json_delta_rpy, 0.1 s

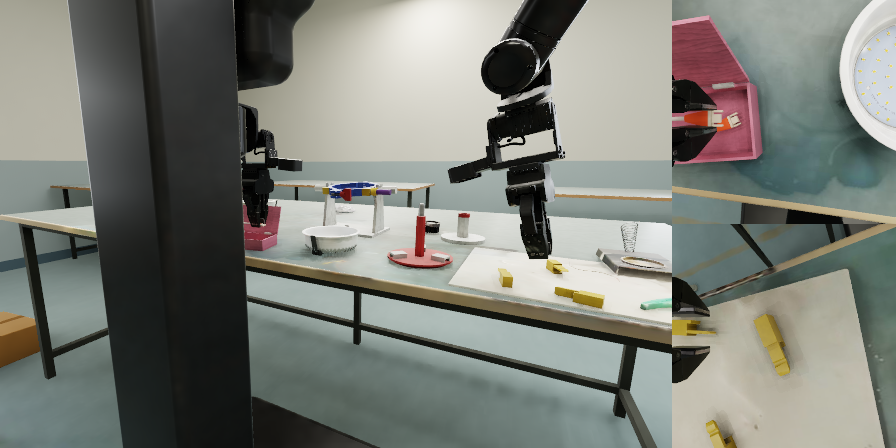R 156 -495 72, -6 -21 -97, 97 -24 -1, 25. L 190 143 61, 0 0 -100, -100 -9 0, 12. Camera -479 -451 212, 87 47 -18, 47 -88 0

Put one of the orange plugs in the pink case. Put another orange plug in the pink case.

{"right": {"position": {"x": -0.4, "y": -3.2, "z": -1.4}, "grip": 0.24}, "left": {"position": {"x": 0.2, "y": 0.6, "z": -1.9}, "grip": 0.00}}
